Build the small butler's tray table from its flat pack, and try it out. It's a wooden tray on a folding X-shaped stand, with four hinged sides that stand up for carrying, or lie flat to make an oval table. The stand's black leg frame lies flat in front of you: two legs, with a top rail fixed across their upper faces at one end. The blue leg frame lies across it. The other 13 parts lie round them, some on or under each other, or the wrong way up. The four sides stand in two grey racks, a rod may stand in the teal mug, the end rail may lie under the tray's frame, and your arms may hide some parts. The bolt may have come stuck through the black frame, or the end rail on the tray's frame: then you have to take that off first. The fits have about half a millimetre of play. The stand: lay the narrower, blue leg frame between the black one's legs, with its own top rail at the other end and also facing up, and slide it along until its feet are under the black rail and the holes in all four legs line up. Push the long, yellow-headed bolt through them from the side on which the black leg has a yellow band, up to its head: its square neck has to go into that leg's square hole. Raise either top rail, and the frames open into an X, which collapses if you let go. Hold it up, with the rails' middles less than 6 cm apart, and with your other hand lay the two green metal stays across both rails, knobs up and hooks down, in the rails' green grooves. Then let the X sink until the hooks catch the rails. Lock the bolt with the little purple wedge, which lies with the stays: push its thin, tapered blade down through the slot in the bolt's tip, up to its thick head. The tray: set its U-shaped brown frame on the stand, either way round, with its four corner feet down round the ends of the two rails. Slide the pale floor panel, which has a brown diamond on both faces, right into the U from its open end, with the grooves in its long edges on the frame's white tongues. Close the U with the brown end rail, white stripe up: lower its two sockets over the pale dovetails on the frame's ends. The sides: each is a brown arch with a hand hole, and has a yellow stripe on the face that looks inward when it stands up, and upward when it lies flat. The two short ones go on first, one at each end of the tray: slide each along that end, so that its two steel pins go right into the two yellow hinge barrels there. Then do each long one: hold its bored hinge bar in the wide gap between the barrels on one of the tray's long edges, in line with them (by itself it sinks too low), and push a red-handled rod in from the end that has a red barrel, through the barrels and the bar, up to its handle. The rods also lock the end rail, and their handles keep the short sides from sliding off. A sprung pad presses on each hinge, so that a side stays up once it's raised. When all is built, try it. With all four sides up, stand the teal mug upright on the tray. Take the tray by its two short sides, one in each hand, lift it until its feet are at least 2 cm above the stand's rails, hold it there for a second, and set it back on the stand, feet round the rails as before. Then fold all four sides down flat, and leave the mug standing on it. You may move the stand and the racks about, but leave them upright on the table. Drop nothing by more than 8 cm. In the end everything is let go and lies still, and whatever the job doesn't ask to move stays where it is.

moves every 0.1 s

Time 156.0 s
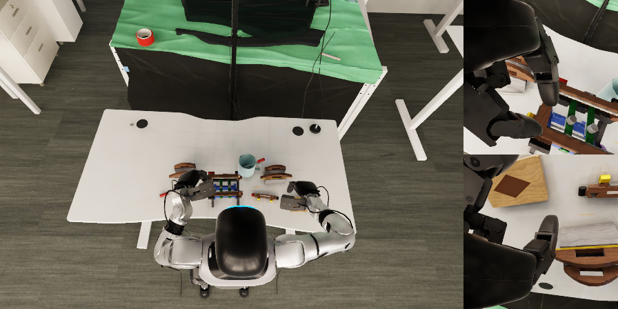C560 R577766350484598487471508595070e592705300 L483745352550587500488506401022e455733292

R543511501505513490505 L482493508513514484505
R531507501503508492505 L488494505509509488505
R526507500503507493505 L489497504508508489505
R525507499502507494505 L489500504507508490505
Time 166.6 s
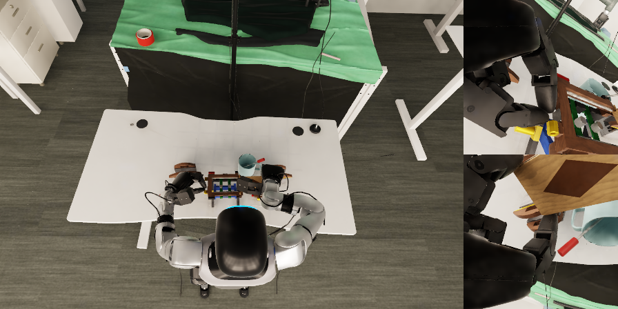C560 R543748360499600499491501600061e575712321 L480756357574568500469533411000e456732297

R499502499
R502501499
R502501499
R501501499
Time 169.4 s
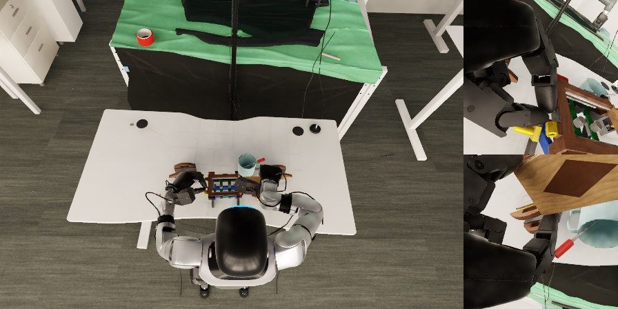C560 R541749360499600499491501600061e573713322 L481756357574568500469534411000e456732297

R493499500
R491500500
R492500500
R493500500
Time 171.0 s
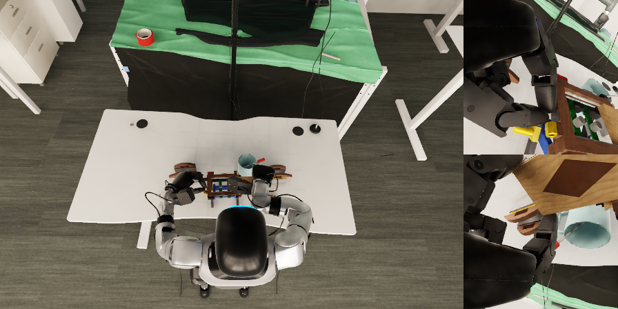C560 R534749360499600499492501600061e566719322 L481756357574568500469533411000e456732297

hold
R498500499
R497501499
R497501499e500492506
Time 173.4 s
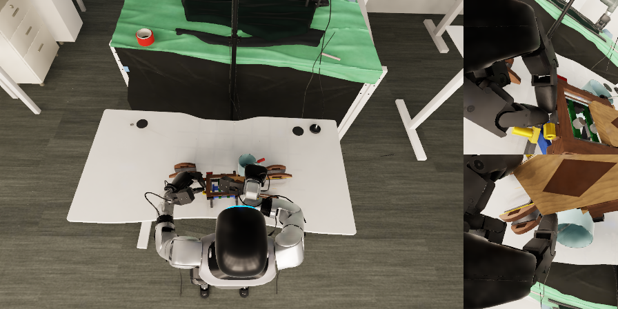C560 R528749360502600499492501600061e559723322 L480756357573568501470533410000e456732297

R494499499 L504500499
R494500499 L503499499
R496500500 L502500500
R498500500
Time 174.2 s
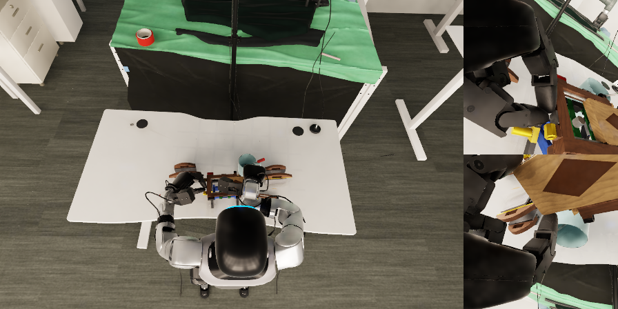C560 R526749360501600499490501599063e558723322 L481756357574568500469533411000e456732298

R498500499499500501516
R500500500500500500510
R508499502501500499508e504508492
R514499503501501499507e509510488
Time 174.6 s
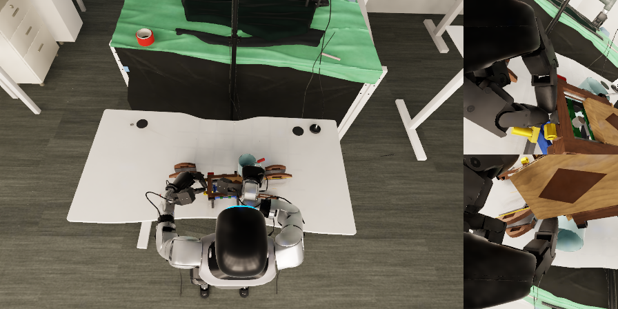C560 R525750359500600496488504599069e558724321 L481756357574568499469533411000e456732298

R519497505503501499506
R520496507503502500505
R514497505503501500505
R509499504503501507505
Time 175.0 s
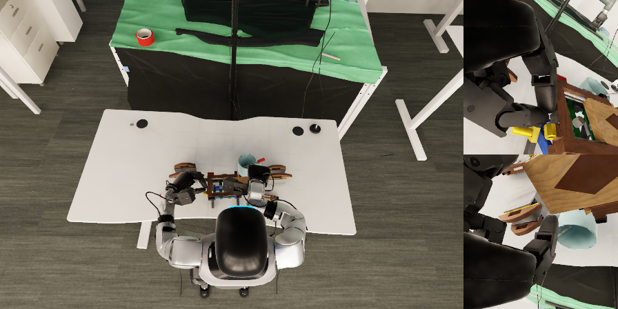C560 R530750360499600498489502599070e562727317 L481756357574568499469533411000e456732298

R508501503504501514505e509517476
R508501503505501519505e509520470
R506498506507501520500
R503496506508500520500
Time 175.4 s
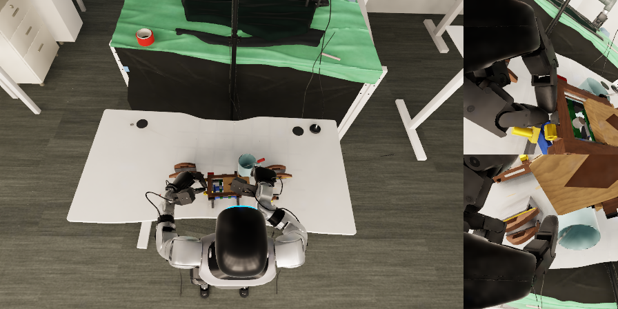C560 R533752360478598502491496600070e564733308 L481756357574568500469534411000e456732298

R503498505507500521500
R503498504507500521500
R503499504506500521500
R502499503506499521500
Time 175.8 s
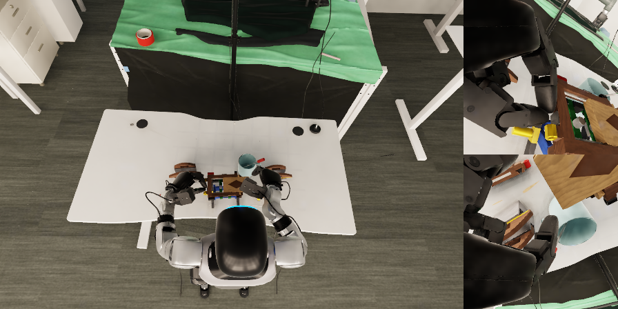C560 R534753360455589508494488599070e565736300 L481756357574568500469533411000e456732298

R502500503506499520500
R502500502504500513500
R500499501502500506500
hold
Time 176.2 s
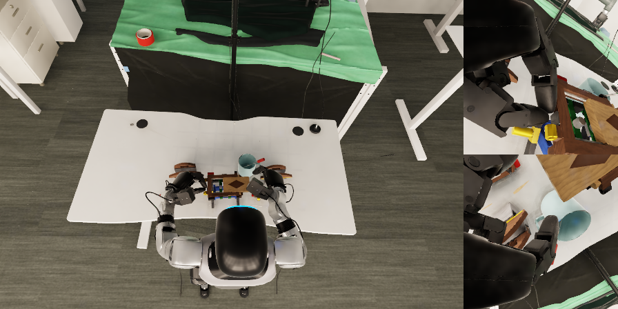C560 R535753361443581512496483598070e565737296 L481756357574568500469533411000e456732298

R499502498
R499502499
R500502499
R500502498
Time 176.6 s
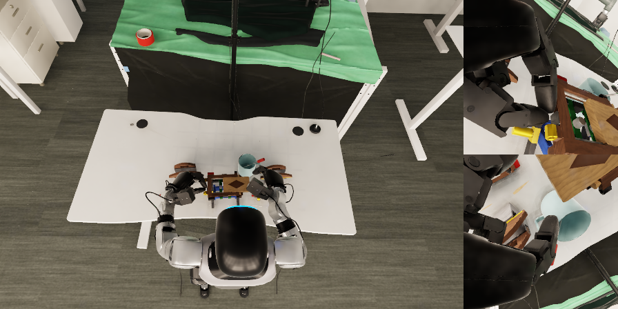C560 R535753361442581512496483598070e565737296 L481756357574568500469533411000e456732298

hold
hold
hold
hold
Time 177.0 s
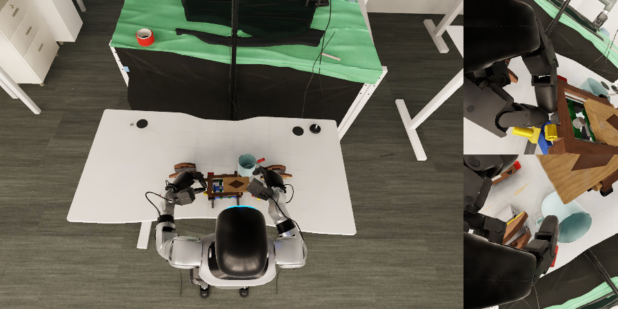C560 R535754361442581511496483599070e565737296 L481756357574568500469533411000e456732298

R500499500501500500460
R500499500501500500460
R500500500500500500460
R500500500500500500464
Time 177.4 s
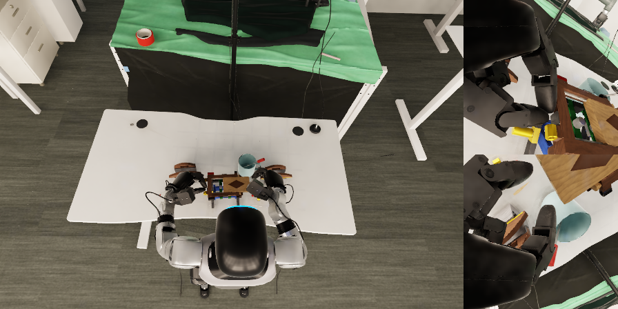C560 R535754361442581512496483598031e565737296 L481756357574568500469533411000e456732298

R500500500500500500475
R500500500500500500486
R500500500500500500495
hold
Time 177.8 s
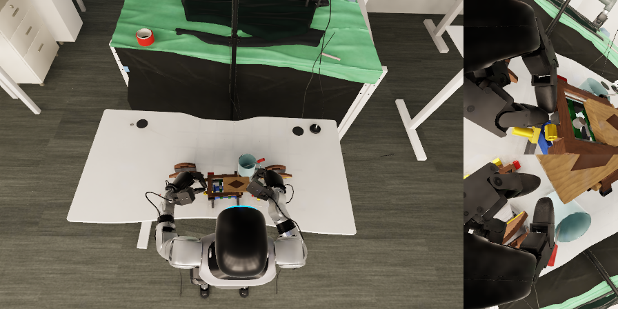C560 R535754361442581512496483598013e565737296 L481756357574568500469533411000e456732298

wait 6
R497499500
R494499501
R492499501
R491499501502500500500
R491499500
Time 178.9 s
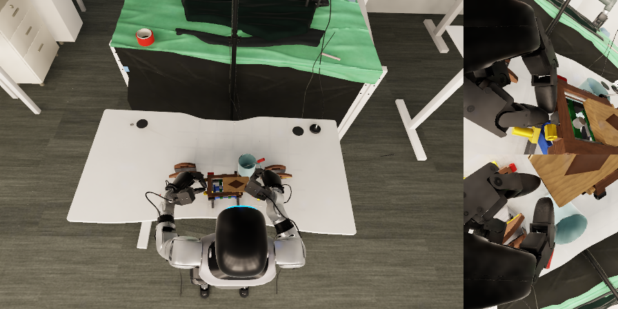C560 R532753361442581512496482598013e564738296 L481756357574568500469533411000e456732298

R490499500
R490499500
R490499500
R492499500
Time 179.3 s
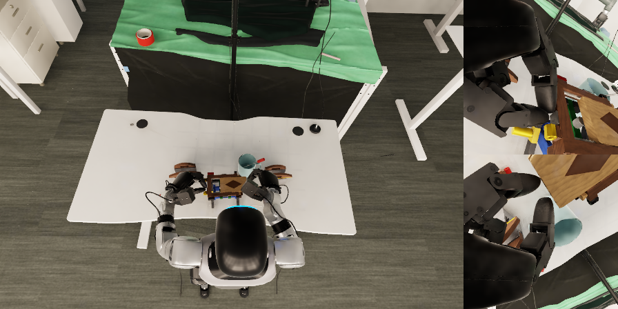C560 R530754361442581512496482598013e562738296 L481756357574568500469533411000e456732298

R492499500
R491498500
R491498500
R491498501
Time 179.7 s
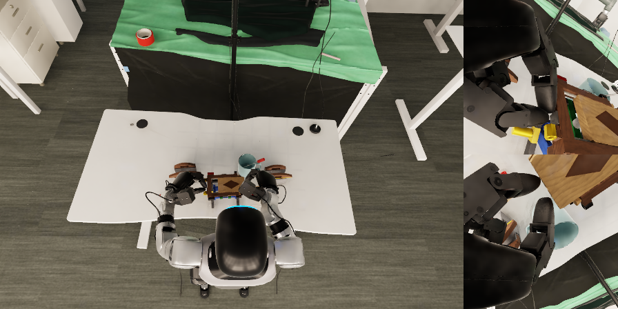C560 R528754360443581512496482598013e561738297 L481756357574568500469533411000e456732298

R491498501
R491498501
R492499500
R491500500
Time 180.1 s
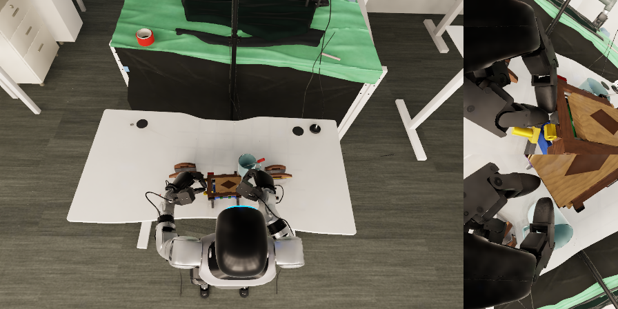C560 R525753360442581513496482598013e559739297 L481756357574568500469533411000e456732298

R491500500
R491500500
R493500500
R493500500
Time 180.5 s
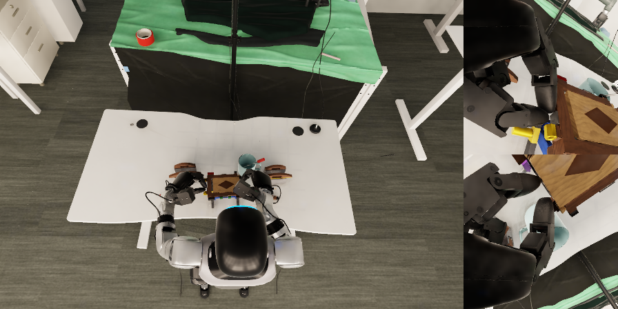C560 R523753360442581513496482598013e558739298 L481756357574568500469533411000e456732298

R493500500
R492500500
R492500500
R494500500
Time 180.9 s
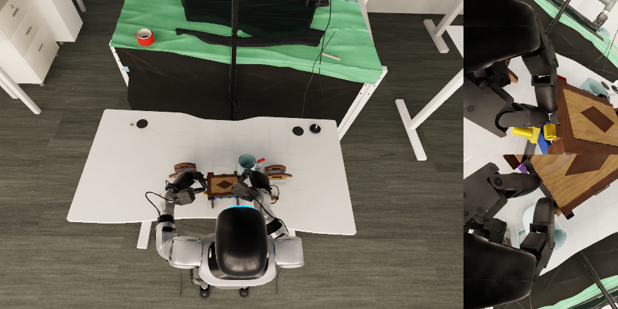C560 R521753360443581513496482598013e557739298 L481756357574568500469533411000e456732298

R496500500
R496500500
R496500500
R496499500
R496499500
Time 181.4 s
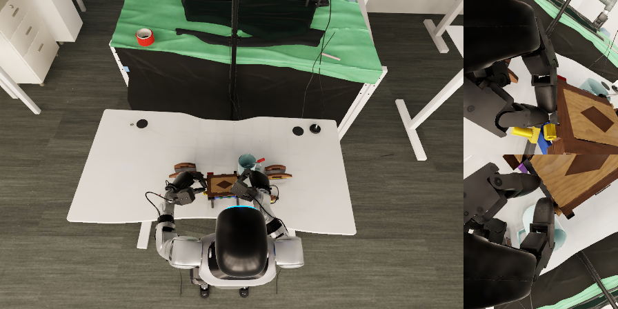C560 R521753360443581513497482598013e557739298 L481756357574568500469533411000e456732298

R496500499
R497499499
R498499500
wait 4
R497499499 L499500501
R496499498 L498500502
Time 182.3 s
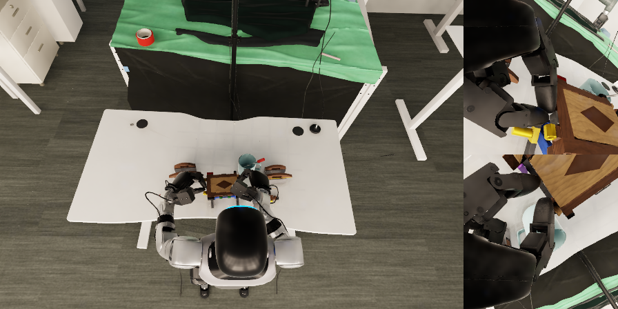C560 R521753360443581514497482598013e556739298 L480756357574568500469534411000e456732298

R495500497 L496500503
R494500496 L496499503
R494499496 L496499503
R495499496 L496499504
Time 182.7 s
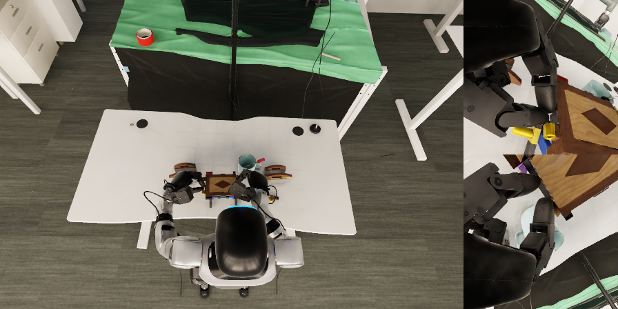C560 R519753360443581513497482598013e555739298 L479757358574568500469533411000e456732299

R496500497 L498499503
R498500498 L499499502
hold
hold
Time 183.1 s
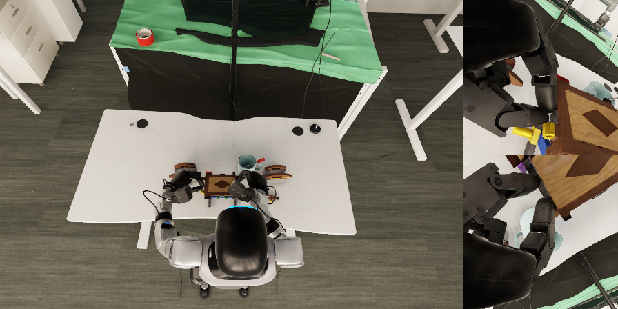C560 R519753359443581513497482598013e555739298 L478757359574568500469533411000e456731300

hold
hold
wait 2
L499499500
L498498500
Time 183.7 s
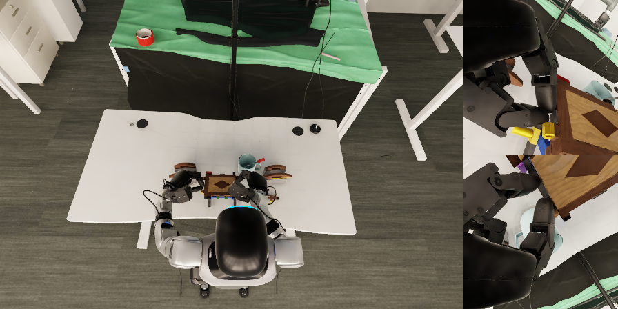C560 R519753359443581513497482598013e555739298 L478757359574568499469533411000e456731300

L497498500
L496498501
R504499500 L495497501
R507497500 L494496501
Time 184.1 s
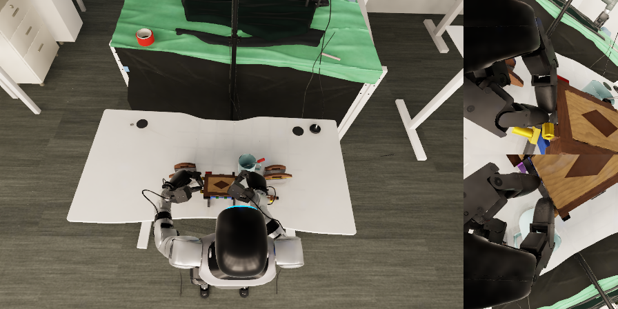C560 R518753359442581513495481598013e555739298 L477756358574568499468533411000e455731301

R510494500 L493495501
R512493501 L493495501
R513494502499502499500 L494495501
R512494502499503499500 L495495501
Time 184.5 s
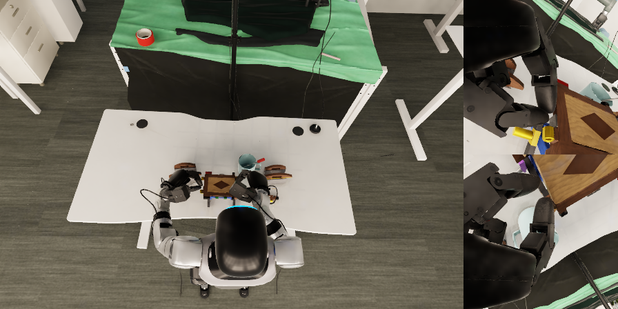C560 R519750358441580512494481598013e556739298 L476755359574567499468534411000e455730301

R511494503499503499500 L494497501
R511493503499503498500 L494497501
R512494503499503498500 L494497500
R511495503500503498500 L495497500
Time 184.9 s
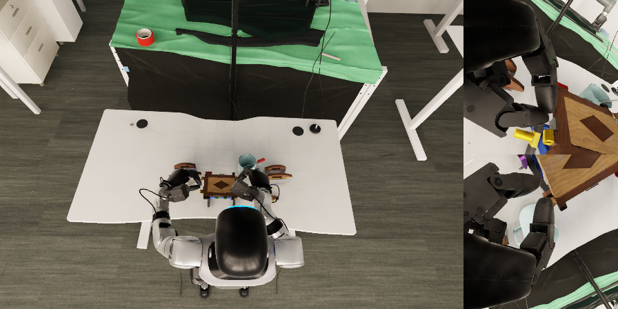C560 R520747358441580511494482598013e557739299 L476753359574567499468534412000e454730301

R509498503500503499500 L495498500
R509500503500503498500 L496501500
R508501503499503498500 L496502500
R508501503499503498500 L496502500
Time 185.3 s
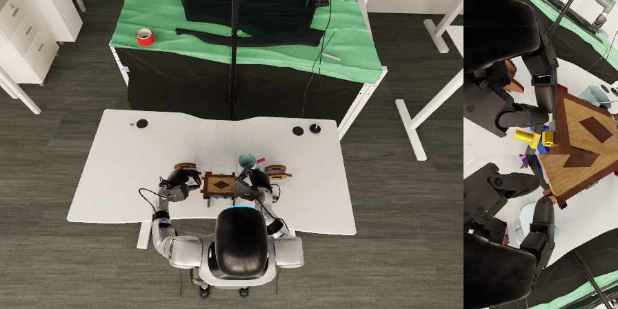C560 R521747358441580511494482598013e558738299 L475753359574567499468534411000e454730300

R507502503500503498500 L496501500
R506502502 L497500500
R504501502 L498501500
R503501501
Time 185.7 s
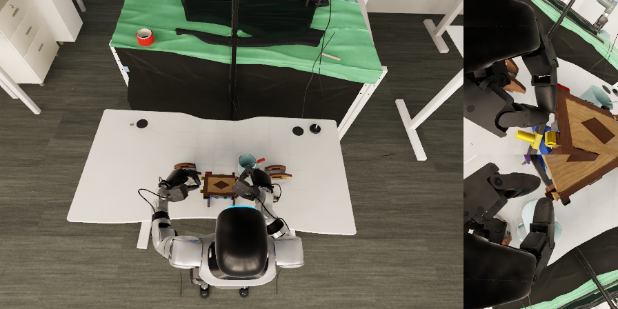C560 R522747358442581513495481598013e558738299 L475753359574567500469534411000e454730300

R502502500
hold
hold
hold
hold
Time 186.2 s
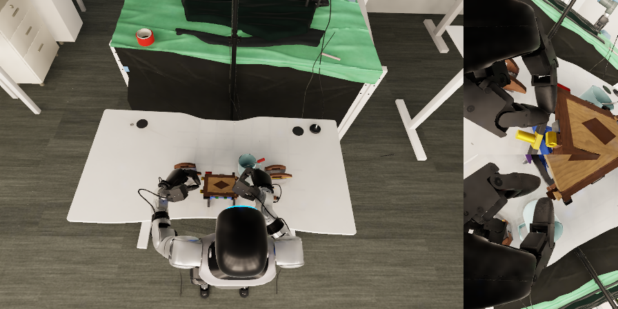C560 R522747358443581513496481598013e558738299 L474753359574567500469533411000e454730300

R511510499499502495517
R521520498498505490517
R523522498498505489513
R522523498498505488509
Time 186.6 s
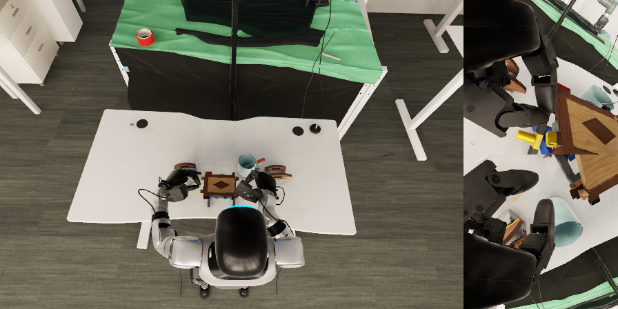C560 R529753358452587514500484599020e561738297 L474753359574567500469534411000e454730300

R525525498498505487507
R522522498498505488506
R523522498498505487506
R522522499498505488505
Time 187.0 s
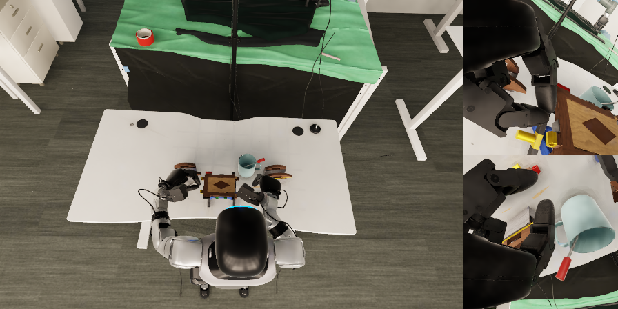C560 R537760357466593514503486599022e563738295 L474753359574567500469534411000e454730300

R524523498498505488505
R515515499499503492505
R512512499499502493505
R510511499499502494505
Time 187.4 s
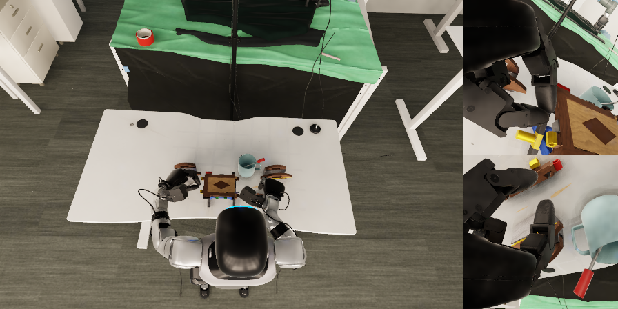C560 R542766357476596514507488599022e564738294 L474753359574567500469534411000e454730300

R511511499499502494505
R510510499499502495505
R508508499500501495500
R507507499500501496500
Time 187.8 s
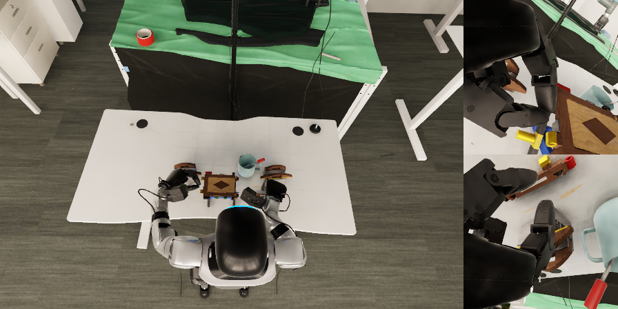C560 R545769356482598513508488599022e564738294 L474753359574567500469533411000e454730300

R507506499500501496500
R506506499499501497500
R507506499499501496500
R505505499
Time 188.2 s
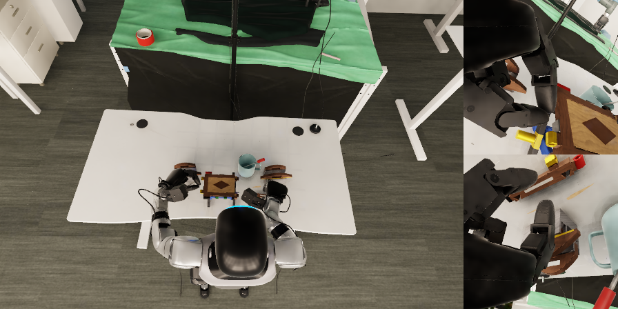C560 R547771356486598513509488599022e564738294 L474753359574567500469533411000e454730300

R502502500
hold
hold
hold
R500505501
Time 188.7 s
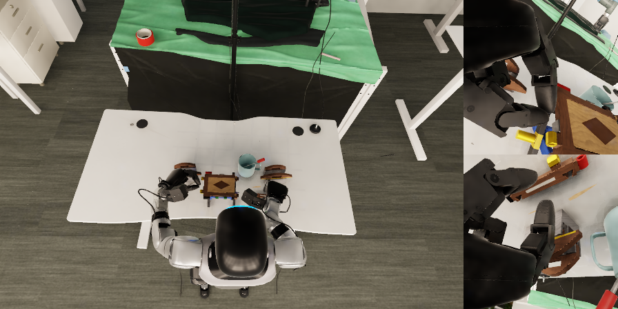C560 R548771356487598513509488599022e564738294 L474753359574567500469533411000e454730300

R499510502
R498512502
R498511502
R498508502
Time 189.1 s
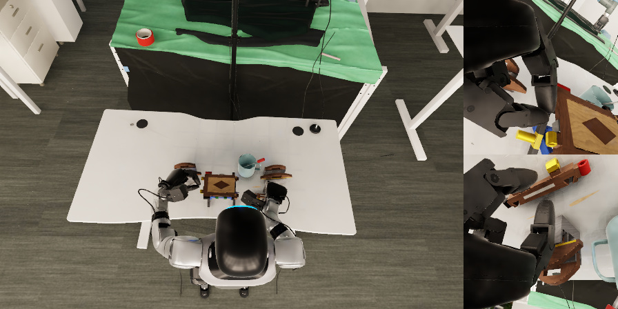C560 R548775356488599513509488599022e563738294 L474753359574567500469533411000e454730300

R497508503
R497508503
R498508502
R498506501
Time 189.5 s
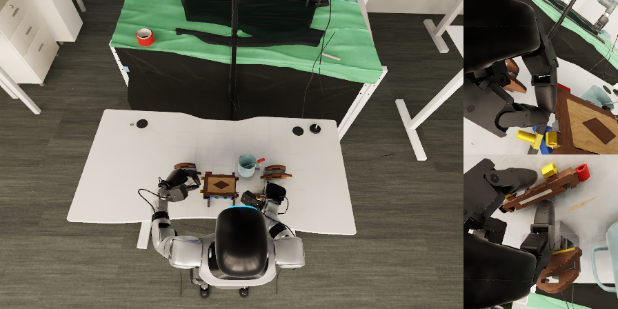C560 R548778357489599513509488599023e562739294 L474753359574568500469533411000e454730300

R498502501
R498501501
R498502500
R498502500
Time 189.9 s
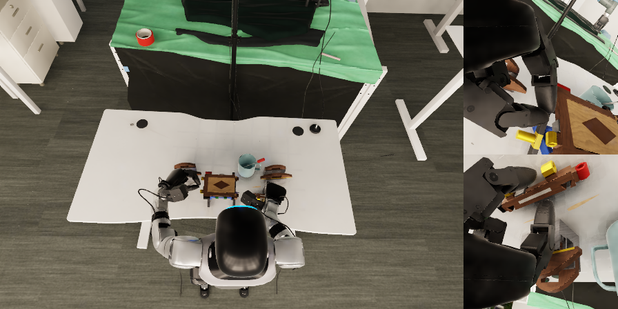C560 R548778357489598514509487599024e561739295 L474753359574568500469533411000e454730300

R498502500
R498502499
R498502499
R498502499
R498502499499500501474
R498502499499500501474
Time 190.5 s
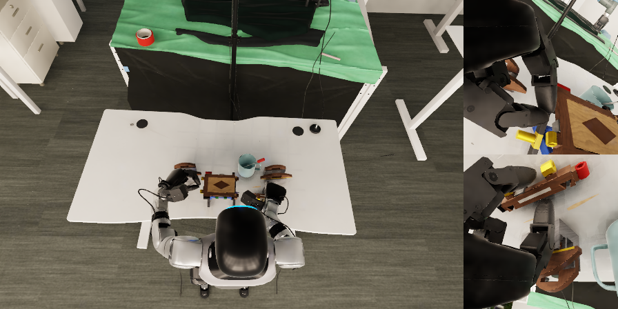C560 R548778357489598514509487599021e561739295 L474753359574568500469533411000e454730300

R498502499499500501480
R498502499499500501485
R498502499499500501486
R498502499499500501486
R497502499499500501486
R498502499
R498502499
R498502499
R498502499
R498502499
R498502499
R498502499
R498502499
R498501499
R499501499500500501490
R499500499
R499499500
R499500499
hold
R499493499
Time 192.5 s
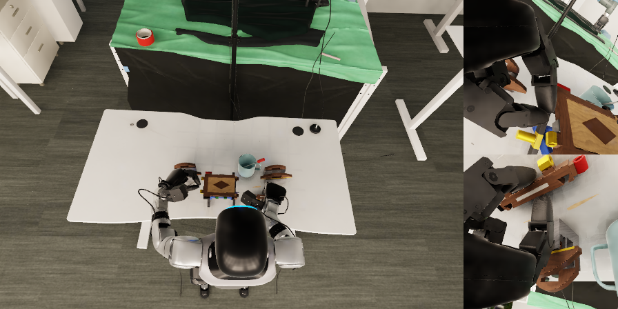C560 R548778357488598514509487599018e562739295 L474753359574568500469533411000e454730300

R500487499
R500481499
R499480499
R499480499
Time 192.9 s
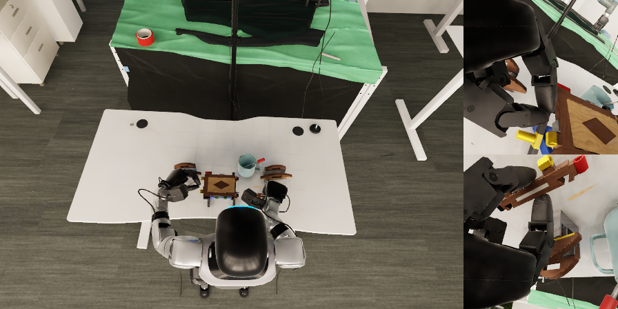C560 R548772357488598513509488599018e563738294 L474753359574568500469533411000e454730300

R499480500
R499486500
R499492501
R500497501
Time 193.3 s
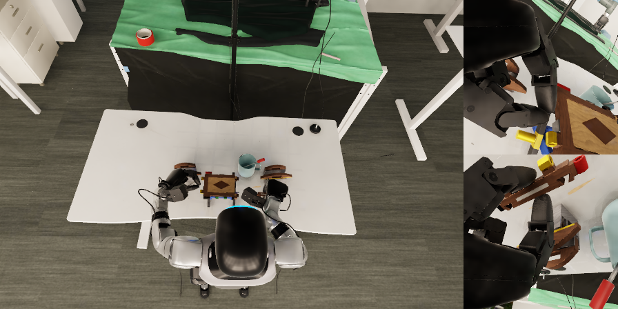C560 R548769357487598513509488599018e565738295 L474753359574568500469533411000e454730300

R500498501
R500498502
R500498501
R500498501
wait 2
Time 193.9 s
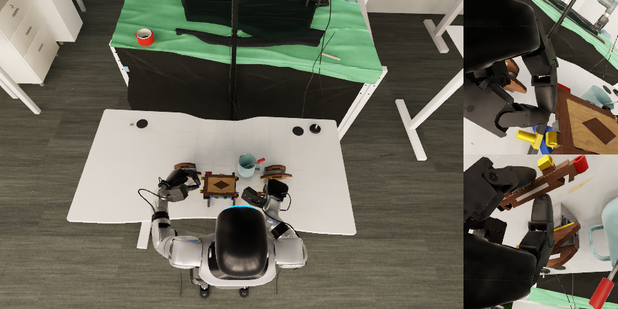C560 R548768357488598513509488599018e565737295 L474753359574568500469533411000e454730300

hold
R497485501501495499490 L501494498499500502500
R493470500500490499490 L501488496499500504500
R491460500500487499490 L502483495499500506500
R492472498500491500490 L502485498500499504500
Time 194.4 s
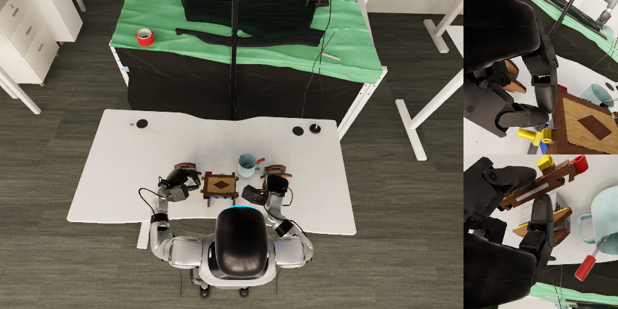C560 R546759357488598513498487599018e570735298 L475750357570571498467530411000e452730297

R492473498499491500490 L502484498500499504500
R491468499499489500490 L501484496499499505500
R491460500500487500490 L501482495499499507500
R488465498499483500490 L501484494498498508500
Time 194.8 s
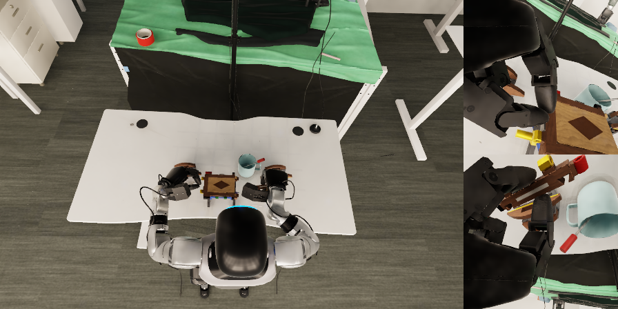C560 R543747358487599510484488598018e574730302 L475745356565576498465527410000e451730294

R486470498498480500490 L501488493498498510500
R484479499498478500490 L501491492498497511500
R484485500498478500490 L502491492498497512500
R485492500498477500490 L502494492498497512500
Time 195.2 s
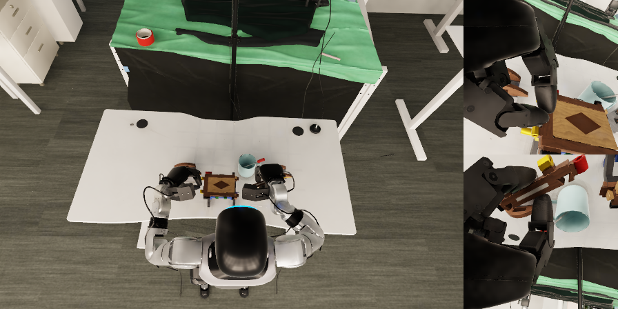C560 R538740357486599505458490590018e577726306 L476741353556583497464521409000e449729292

R486496501498477499490 L502497492498498512500
R486498502498478500490 L502500491498498511500
R485498503499478500490 L501500491497498511500
R486498502499478500490 L501500491497497512500
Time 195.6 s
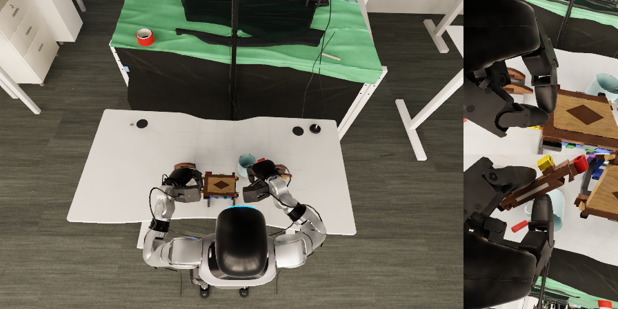C560 R532739358488599499434492575018e578723309 L477740350545589496463514408000e448728290

R486499502499478500490 L501501492497497512500
R485499501498478500490 L502501492498497512500
R485499501497478500490 L501502492498497512500
R484499501497478501490 L501501492498498512500
